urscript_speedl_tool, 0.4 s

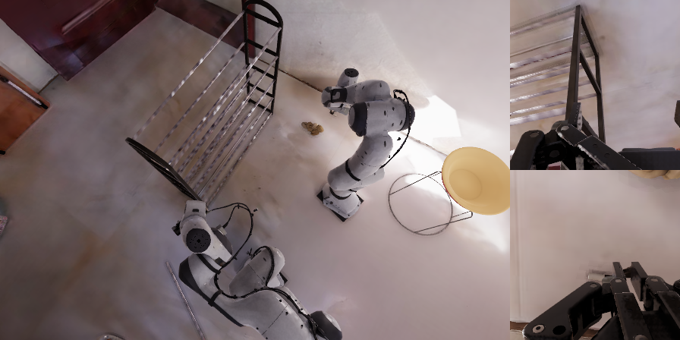R 464 1353 841, 1 100 0, -91 1 41, 14. L -269 1053 170, -32 88 35, -75 -2 -66, 88. Camera 1456, 0 95 33, 100 0 0

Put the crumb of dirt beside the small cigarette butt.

speedl(in_tool([-0.048, -0.032, 0.093, -0.01, 0.00, 0.26]), a=5) # right
rq_move(255) # right
speedl(in_tool([0.000, 0.000, 0.000, 0.00, 0.00, 0.00]), a=5) # left
rq_move(0) # left
